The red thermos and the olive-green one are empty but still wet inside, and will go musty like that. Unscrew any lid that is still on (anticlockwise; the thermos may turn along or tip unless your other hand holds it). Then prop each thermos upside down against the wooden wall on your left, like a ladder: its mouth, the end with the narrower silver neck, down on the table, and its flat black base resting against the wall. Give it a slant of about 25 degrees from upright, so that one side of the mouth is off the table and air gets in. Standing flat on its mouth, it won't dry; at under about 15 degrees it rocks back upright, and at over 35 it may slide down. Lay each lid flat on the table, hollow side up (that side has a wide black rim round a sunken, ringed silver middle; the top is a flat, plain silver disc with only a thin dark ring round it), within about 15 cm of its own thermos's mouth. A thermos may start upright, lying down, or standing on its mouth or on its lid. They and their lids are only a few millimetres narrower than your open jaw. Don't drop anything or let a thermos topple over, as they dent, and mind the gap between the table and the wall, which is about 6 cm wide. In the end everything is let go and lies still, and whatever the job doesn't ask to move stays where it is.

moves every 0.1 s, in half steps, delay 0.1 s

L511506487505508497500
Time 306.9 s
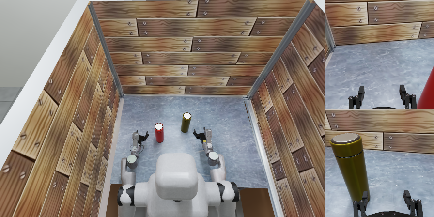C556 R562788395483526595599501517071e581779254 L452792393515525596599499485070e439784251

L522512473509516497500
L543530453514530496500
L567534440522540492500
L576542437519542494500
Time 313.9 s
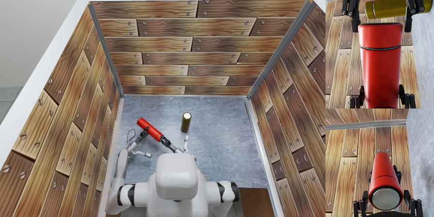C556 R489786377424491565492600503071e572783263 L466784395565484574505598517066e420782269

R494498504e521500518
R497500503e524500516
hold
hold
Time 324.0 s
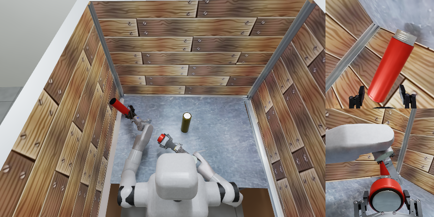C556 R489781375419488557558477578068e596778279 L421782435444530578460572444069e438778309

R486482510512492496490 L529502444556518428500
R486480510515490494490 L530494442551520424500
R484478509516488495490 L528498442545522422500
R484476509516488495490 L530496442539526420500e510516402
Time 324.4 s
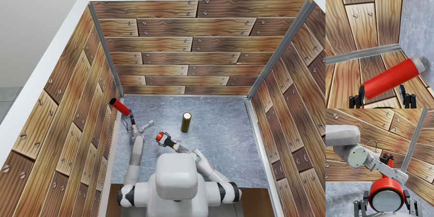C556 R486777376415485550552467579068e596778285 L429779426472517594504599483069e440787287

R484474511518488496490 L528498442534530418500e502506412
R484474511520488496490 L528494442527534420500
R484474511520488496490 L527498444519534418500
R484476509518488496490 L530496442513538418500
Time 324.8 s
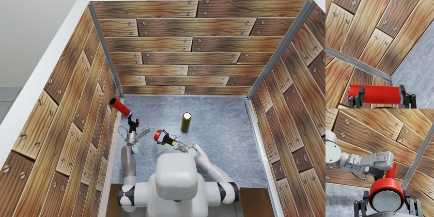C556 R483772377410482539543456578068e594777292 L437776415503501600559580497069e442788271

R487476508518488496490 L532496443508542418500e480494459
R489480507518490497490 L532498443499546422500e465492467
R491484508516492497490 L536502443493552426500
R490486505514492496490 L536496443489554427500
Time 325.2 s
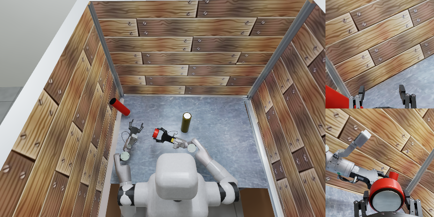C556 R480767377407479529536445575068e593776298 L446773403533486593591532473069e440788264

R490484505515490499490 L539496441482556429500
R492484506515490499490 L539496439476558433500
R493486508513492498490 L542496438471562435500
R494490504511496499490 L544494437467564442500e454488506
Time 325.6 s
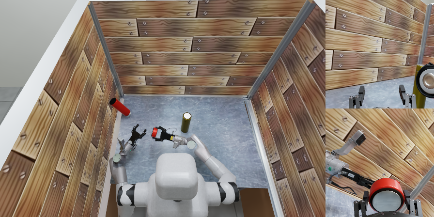C556 R478764378405477520530437572068e591774303 L455770390559472576573479436069e435787263

R497494503508496501490 L548490434463568447500
R497496503506496500490 L548496438463564458500
R498496506504498499490 L541496448467554466500
R497496501506498500490 L530496461476540477500
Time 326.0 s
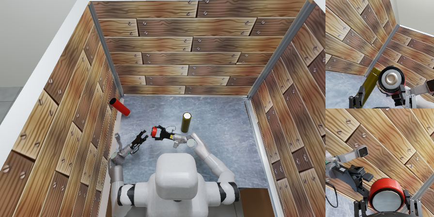C556 R477762378404476516528433569068e590773306 L464768376577463553525441423069e427784265

R497496501507496498490 L521498475483526488500e460484508
L510500489491514495500e467486504
R501498504 L508508494496506501500
L504504499
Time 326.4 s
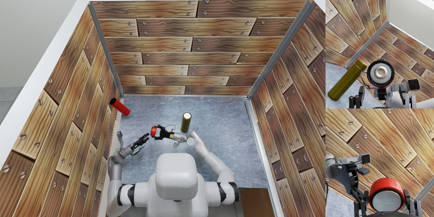C556 R477761378404476513526430567068e589773308 L467767372581461544507432427069e422782266

L503504499
L503502499
L503502499
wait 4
L503498505
L505494510501500503500
L512490515
L516486514e486494510
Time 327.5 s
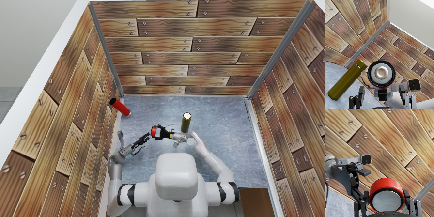C556 R477762378404476513526431567068e589773308 L468767373581462544507432427069e422782267

L527482515e489496513
L533484515
L531482515
L527482513
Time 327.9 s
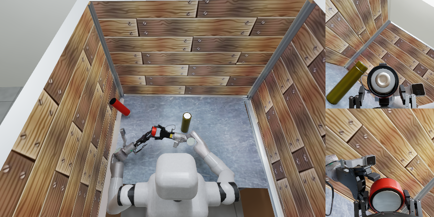C556 R477762378404476513526431567068e589773308 L473764376582462544507432427069e421782269

L520486509
L515490507
L509494505
L505494504e490496505
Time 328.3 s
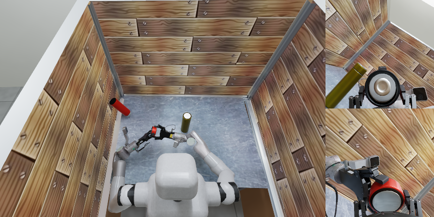C556 R477762378404476513526431567068e589773308 L477762378582462543507432427069e423783271

L504496501e489494503
hold
hold
hold
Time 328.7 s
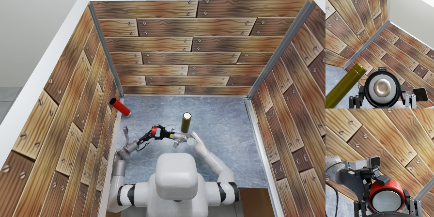C556 R477762378404476513526431567068e589773308 L477762378582462543507432427069e422783271

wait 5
L500500500500500500472
L500500500500500500472
L500500500500500500475
L500500500500500500475
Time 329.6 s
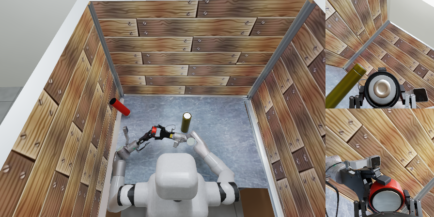C556 R477762378404476513526431567068e589773308 L477762378582462543507432427068e422783271

L500500500500500500475
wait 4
R500500500500500500514
hold
hold
hold
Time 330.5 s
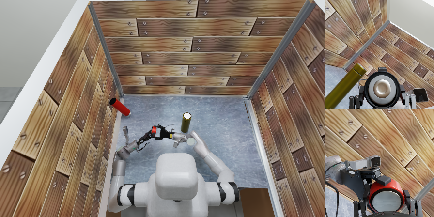C556 R477761378404476513526431567069e589773308 L477762378582462543507432427068e422783271

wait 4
R509504499
R518506497
R537510496 L499500504499498502490
R551514494 L496502505
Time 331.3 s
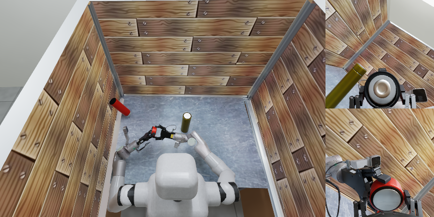C556 R479762378404476513526430567069e591772307 L477762379582462544508432427068e422783271

R559518494 L487514521496484505490
R557516494 L478526539494472511490
R544512496 L470544559489458520490
R530510498 L459554577487446525490
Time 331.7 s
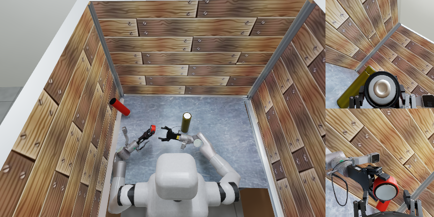C556 R489765376404476513526430567069e597771304 L474766385577470557523431432068e424783269

R517504499 L452560585484440530490
R508502501 L451564589480440535490
L453562590477444539490
L456560593474446540490
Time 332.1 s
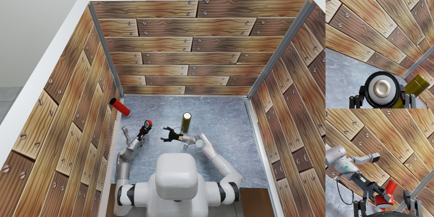C556 R492766376404477513526430567069e599771303 L464781404549498587566435462068e432786268

L460556594470452540490
L464558595465456541490
L461556599461458542490
L464556600459462541490
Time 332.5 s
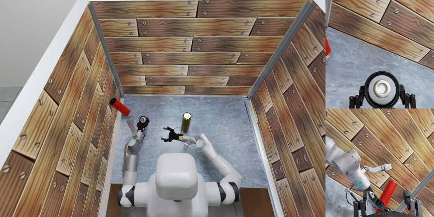C556 R492766376404476513526431567069e599771303 L452796423509531594590457505068e440787283

L467556599458468539490
L471558594454472535490e535434655
L479556575464480526490e522430630
L485552558472486520490
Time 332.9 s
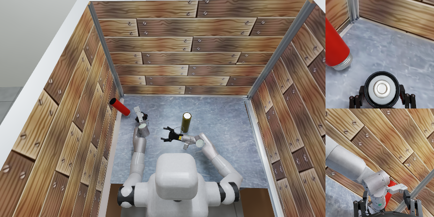C556 R492766376404476513526431567069e599771303 L444810440476557579593489536068e449779309

L490550530484492511490
L501538515492498504490
L501526503
L503516499
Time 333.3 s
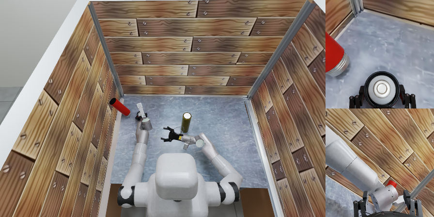C556 R492766376404476513526431567069e599771303 L442818446468563571591499541068e451771321

L504508499e487498502
L503508499e487498502
L497508497
L499506496
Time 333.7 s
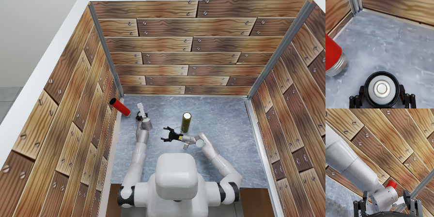C556 R492766376404476513526431567069e599771303 L442819447468563571591499541068e450770322

L499506496
L499508496
L499506497
L499506497
L499506497
L499506497
L499506497
L499506497
L499506497
L499506497500500500514
L499506497
L499506496
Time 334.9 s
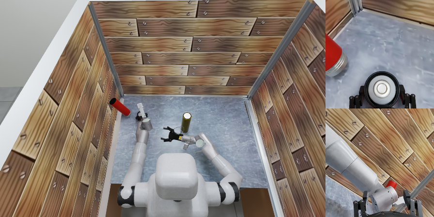C556 R492766376404476513526431567069e599771303 L442820446468563571591500541068e450770322

L501496503
L501496503
L501496503
L501496503
L501496503
R513494500 L504490495
R526488498 L508484488
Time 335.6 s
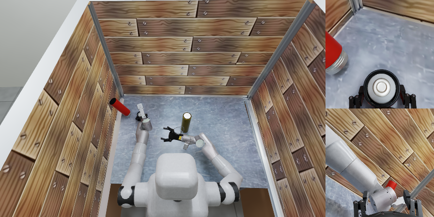C556 R493765376404476513526431567069e600770303 L442820446468563571591500541069e450771321

R551480498 L515476473499502502500
R569472496 L520470465497506503500
R594462498 L535466459496524513500e464526463
R607456496 L544464456494540525500e443522462
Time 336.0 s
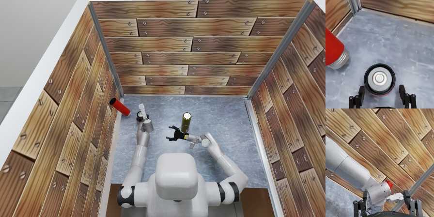C556 R504760375404475513527431567069e608766300 L446815441470563571593503537069e448774317

R615456496 L554466457493562546500
R613456496 L568468462494578557500
R600464498 L570474462495584566500
R585470499e538460475 L571472465500588570500
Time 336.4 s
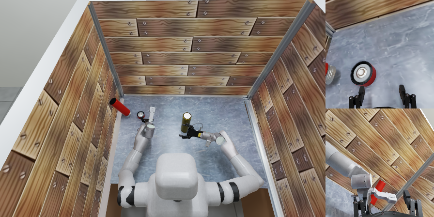C556 R526749375404475513527431567069e621755296 L459809432485560578593535490069e432774313

R559480499e522478480 L572470467507588574500
R540488499 L570470467511588575500
R519498500 L577468465517586575500
R508502503 L574464468523584575500
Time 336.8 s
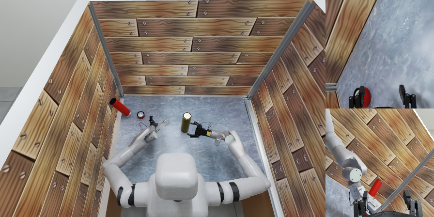C556 R536745374404476513526431567069e625749293 L474805426506556583550570449069e413760318

L579470465526582574500
Re494514494 L577468467532580574500
Re492516493 L580468463537578572500
L580470462542576571500
